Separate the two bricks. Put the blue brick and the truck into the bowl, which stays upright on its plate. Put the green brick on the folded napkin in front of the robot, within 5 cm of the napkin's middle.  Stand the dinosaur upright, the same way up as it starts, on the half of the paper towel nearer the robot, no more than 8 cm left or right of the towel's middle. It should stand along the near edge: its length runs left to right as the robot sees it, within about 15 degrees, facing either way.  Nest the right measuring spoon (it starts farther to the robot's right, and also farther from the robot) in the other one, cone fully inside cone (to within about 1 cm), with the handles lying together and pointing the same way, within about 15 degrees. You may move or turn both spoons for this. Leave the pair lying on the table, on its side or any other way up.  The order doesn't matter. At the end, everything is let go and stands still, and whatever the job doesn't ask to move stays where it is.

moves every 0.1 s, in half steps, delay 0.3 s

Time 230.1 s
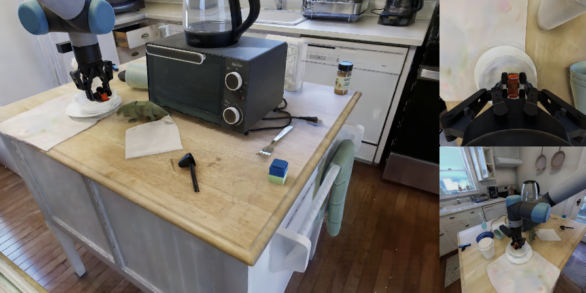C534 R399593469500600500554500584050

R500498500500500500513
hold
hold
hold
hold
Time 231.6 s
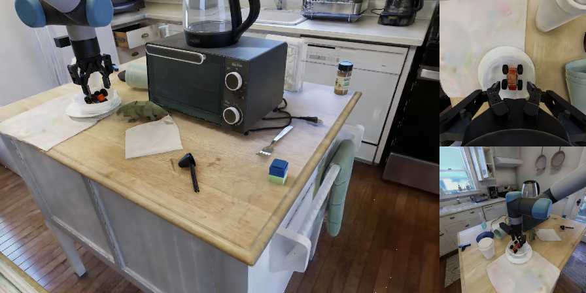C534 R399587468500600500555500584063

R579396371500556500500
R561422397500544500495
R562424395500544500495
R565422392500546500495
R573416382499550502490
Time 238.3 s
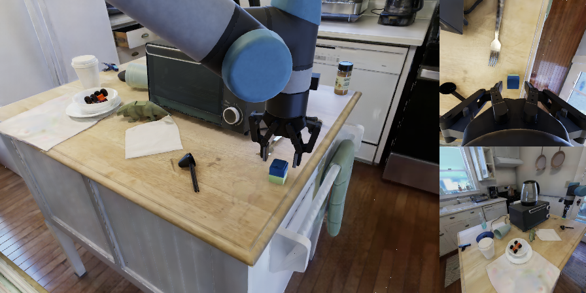C534 R528591372500600500592500460053

R498510499
R498510499
R498510499
R498510499
R498510499
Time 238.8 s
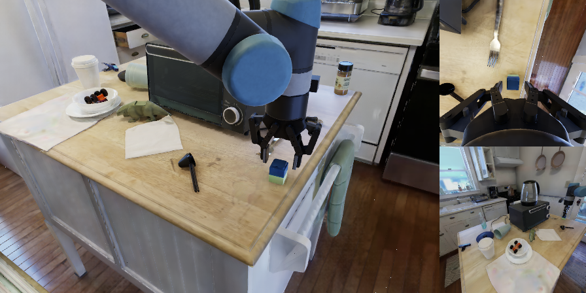C534 R528592372500600500592500460053

R498510499
R498510499
R498508499
R498506499
R498504499500502500460
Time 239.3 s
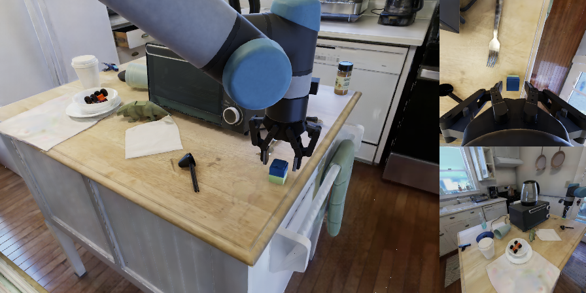C534 R529593372500600500592500460053

R496502499500502500460
R496502499500502500460
hold
R498500499500500500460
R500500500500500500471
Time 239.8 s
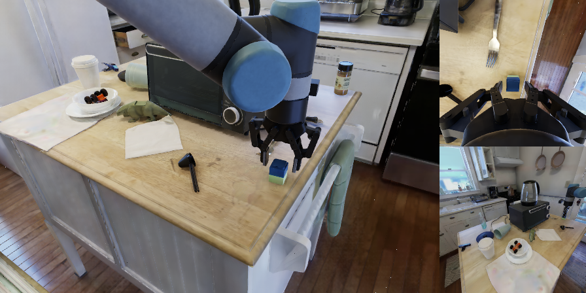C534 R528594372500600500591500459048

R500500500500500500470
R500500500500500500470
hold
hold
hold
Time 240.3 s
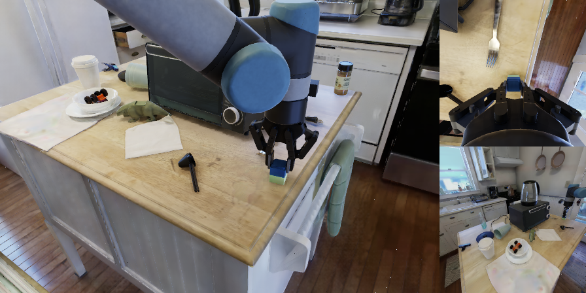C534 R528594372500600500591500459030

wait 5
R494474500
R488448498
R463420497500506500490
R438402494500512500490
R410394490500520500490
R387394489500524500490
R370396489500526500490
R362398488500528500490
R364402489500528500490
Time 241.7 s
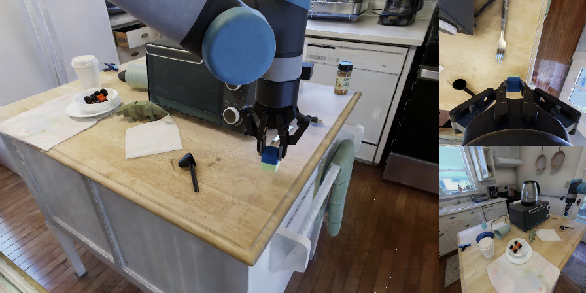C534 R522584371500600500589500455030

R367408490498526499490
R400432493498520499490
R431454496500512500490
R460472498500506500490
R479484499
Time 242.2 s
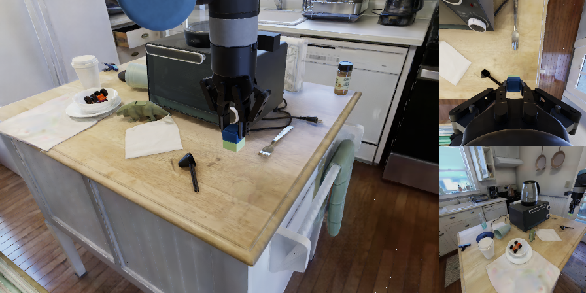C534 R503569369500600500582500442030

R489490500
R496494501
R497496501
hold
hold
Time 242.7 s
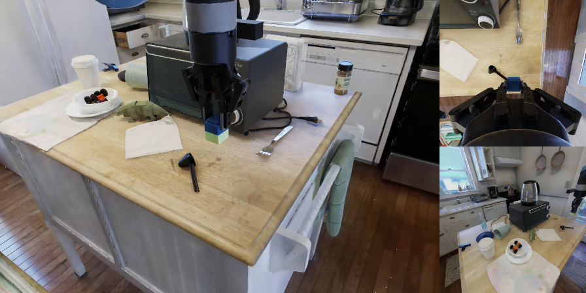C534 R496565368500600500579500439030

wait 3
R494508517
R471528562
R435558621
R387590682
R397580660
R356598686
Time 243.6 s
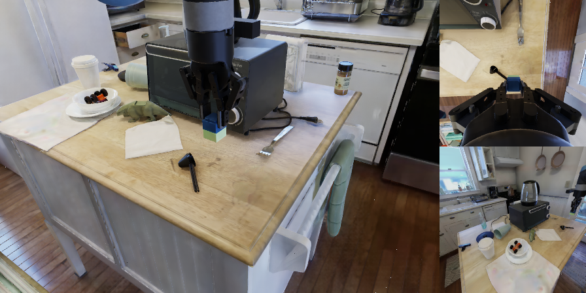C534 R494566371500600500580500439030

R321606692
R348586653
R326590649
R327584629
R348572602
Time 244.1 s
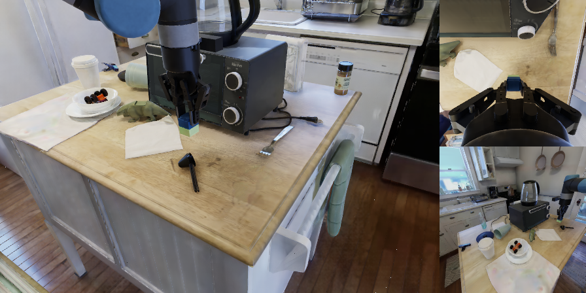C534 R477578397500600500580500439030

R389552570
R429534542
R463520520
R481510510
R492506504
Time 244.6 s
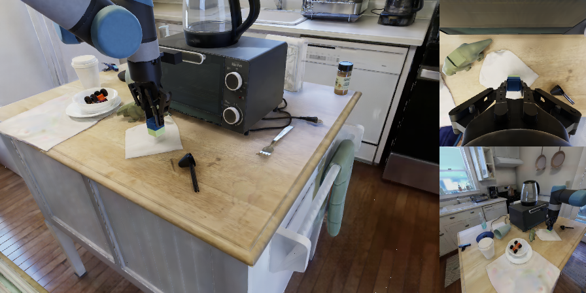C534 R454590415500600500580500439030

R496504501
R498504499
hold
hold
hold
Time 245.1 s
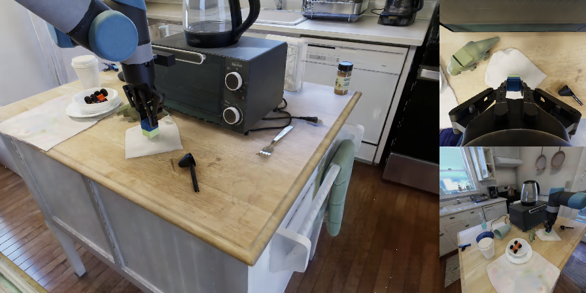C534 R450591417500600500580500439030

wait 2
R502500501
R502502501
R502504501
R502506501
R502506501
R500508500
R500508500
R500508500
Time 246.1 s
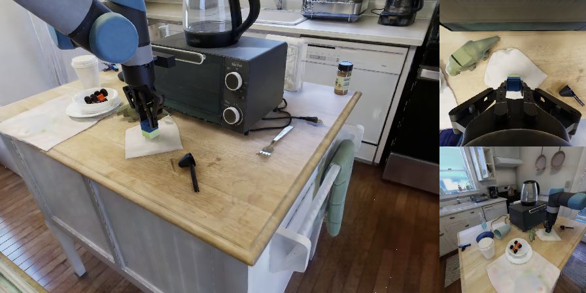C534 R450592417500600500579500439030

R500508500
R500508500
R500508500
R500508500
R500508500
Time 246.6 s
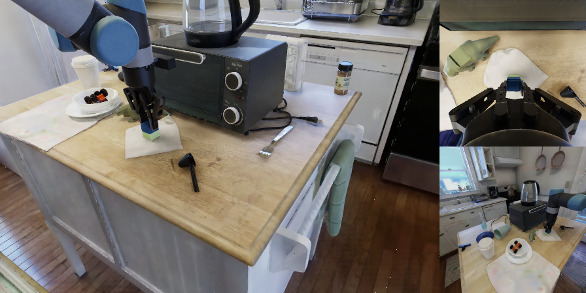C534 R450593417500600500579500439030

R500510500
R500510500
R500500500
R500500500
R498498499
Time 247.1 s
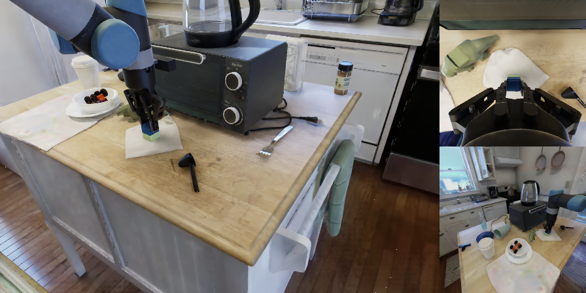C534 R450594418500600500579500439030

R498496499
R498494499
R500492500
R500494500
R502494501
R501494503
R501494503
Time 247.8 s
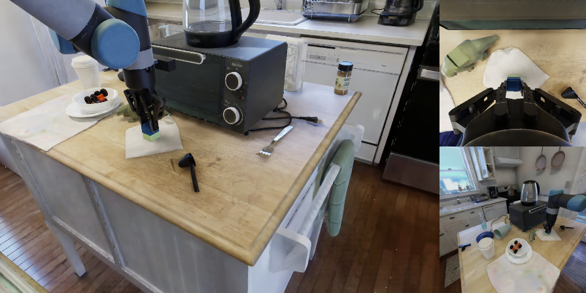C534 R450594417500600500579500439030

R501494503
R502496501
hold
hold
hold
hold
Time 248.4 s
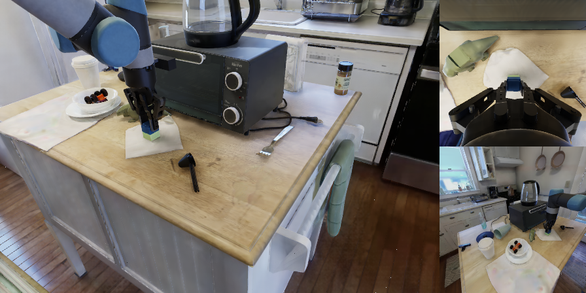C534 R450593418500600500579500439030

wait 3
R500514500
R500514500
R499516502503500503490
R497514501504500506490
R496510501510500512490
R496508501513500517490
R494506498516500525490
R494504498519500530490
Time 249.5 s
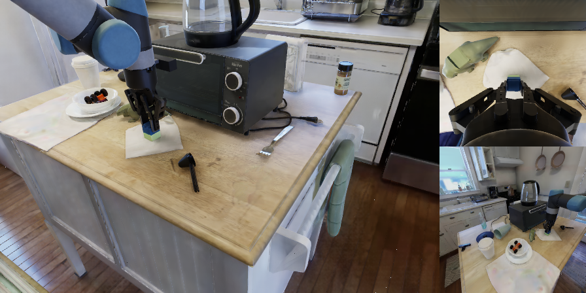C534 R451594418499600501579501439030

R493504495522500534490
R493502495525500537490
R493502495521500531490
R493502495521500531490
R495504496519500528490
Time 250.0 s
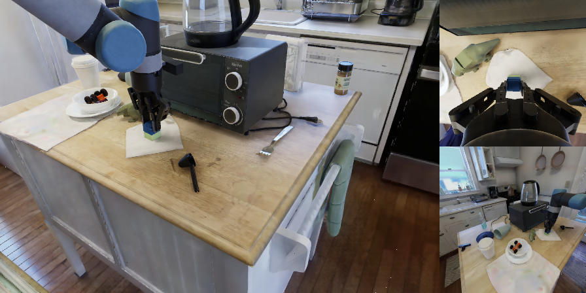C534 R451594418488599510579516440030

R495504496518500528490
R498506495519500528490
R498506495519500530490
R498506495519500528490
R498506495518500528490
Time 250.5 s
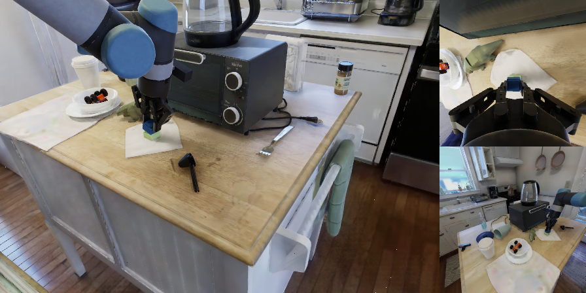C534 R451593418474594521575534443030

R498506495518500528490
R498506495516500525490
R498506495512500519490
R495506496508500514490
R495506496504500508490
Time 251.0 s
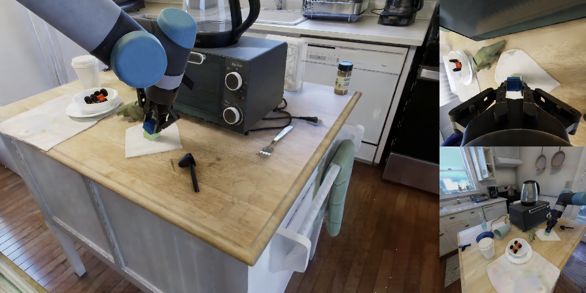C534 R452593417462587531569549447030

R495506496
R500500500500500500490
hold
R500498500
R500496500
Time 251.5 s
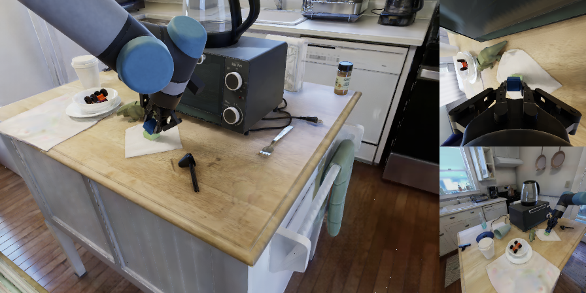C534 R452593417457583535567555450030

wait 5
R492476505499500497490
R484450509496498494490
R457428525488498485490
R432412539483496477490
R416410550479496471490
R407414556476494468490
R427436543482496474490
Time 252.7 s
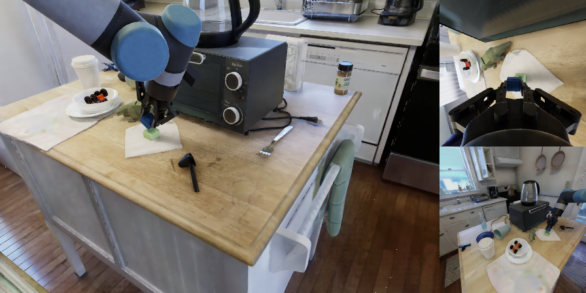C534 R450588419459585533568552449030

R451458529487496483490
R472476518493498489490
R486488508498500495490
R494494504
hold
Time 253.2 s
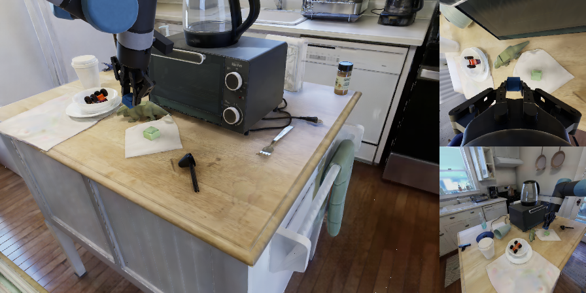C534 R439577425470593522576537446030

hold
hold
hold
hold
R493504506498498499490
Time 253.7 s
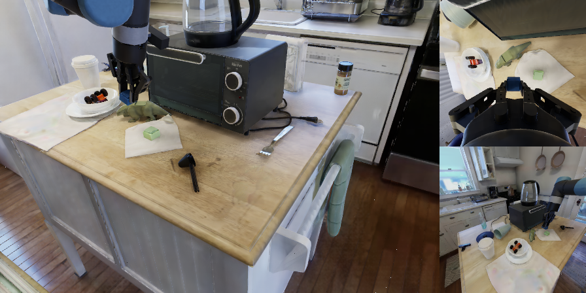C534 R437575426472594522576535446030

R473506528491496497490
R440510559482494491490
R402512594474494484490
R363514625469492474490
R328512646469492467490
R304512652472492460490
R342508619480494467490
R339506607486496467490
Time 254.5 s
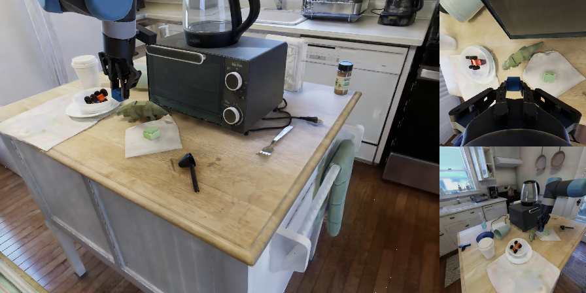C534 R427577436477597512579525445030

R352504591491498471490
R373502573496498477490
R409502552497498484490
R443502533500500489490
R470502517
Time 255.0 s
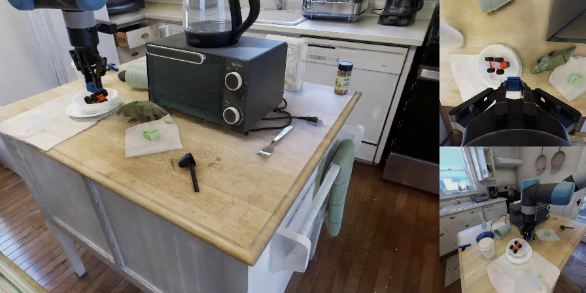C534 R402578454494600501584505446030

R486502510
R494502504
R497502503
hold
hold
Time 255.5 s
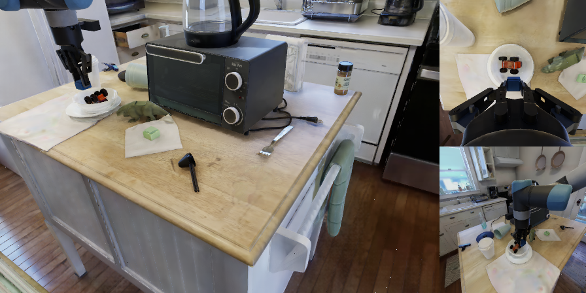C534 R393578459500600500584500446030

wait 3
R501526498
R499574496
R496598492
R496588492
R496564492
R498538493
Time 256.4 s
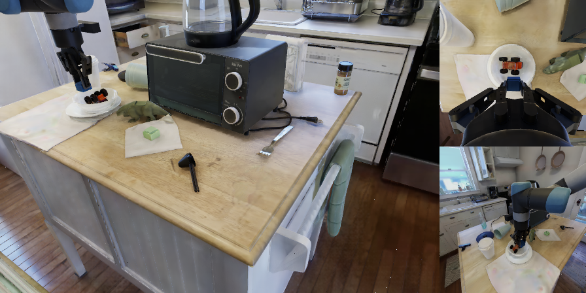C534 R393581459500600501584500446030

R498522495
R498510495
hold
R499496497
R500494500
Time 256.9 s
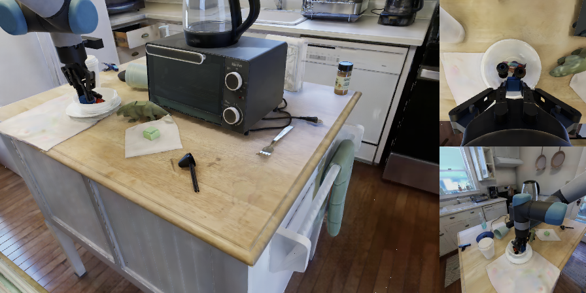C534 R393591458500600501584500446030

R499492502
R499492502
R501492503
R501494503
R501496503
hold
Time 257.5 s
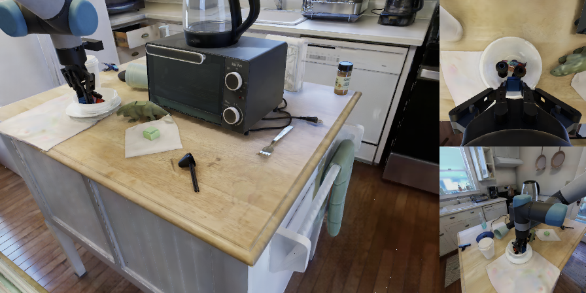C534 R392591458500600500584500446030

hold
hold
hold
R500500500500500500514
R500500500500500500512
R500500500500500500512
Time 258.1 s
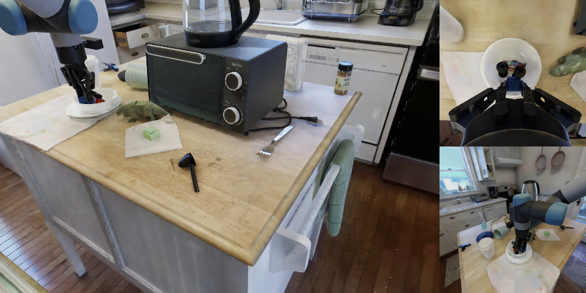C534 R392591458500600500584500446030

R500500500500500500512
R500500500500500500511
hold
hold
hold
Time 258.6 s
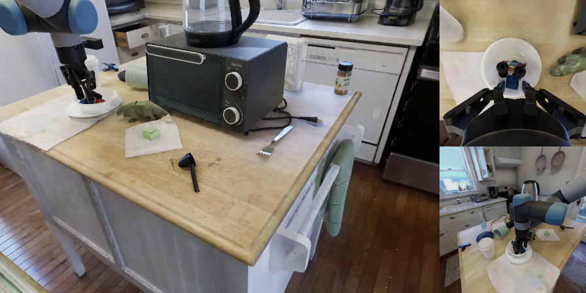C534 R392590458500600500584500446042

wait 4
R502476501
R504450499
R517424495498494499505
R529408491498490499505
R552404485496480499516
R571406479496472499516
R562430482496476499513
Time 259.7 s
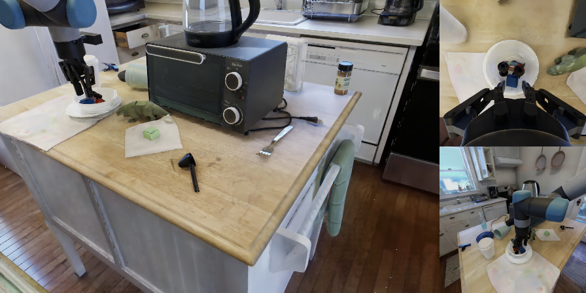C534 R393586458500600500584500446042

R546454485496482499512
R527474491498490499500
R515486495
R508494496
R505496498
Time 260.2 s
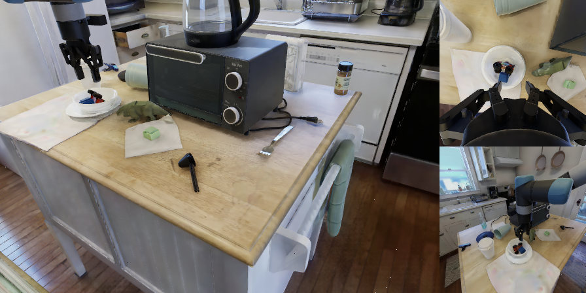C534 R401574456501600499590499456058

hold
hold
hold
hold
hold
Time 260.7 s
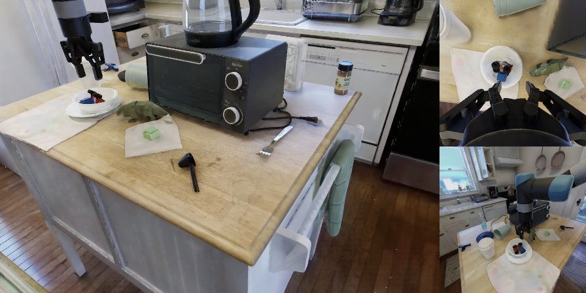C534 R402573456501600499590498457058

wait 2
R502502501500494500500
R504504499500488500500
R509506499499482497500
R513508498499474497500
R518512498499466496500
R523514496499458496500
R527518495499450496500
R530520494498444495500
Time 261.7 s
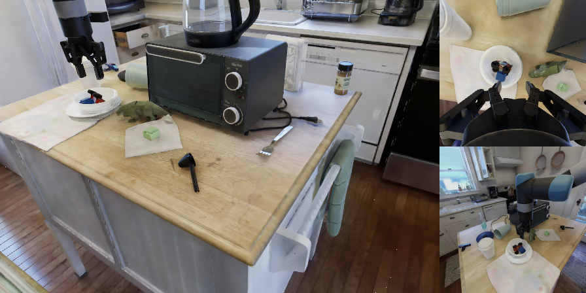C534 R403573456502600499593498463058

R534520493496438492500
R537522492496434492500
R539522491495428492500
R540524489495424492500
R543524488493422491500
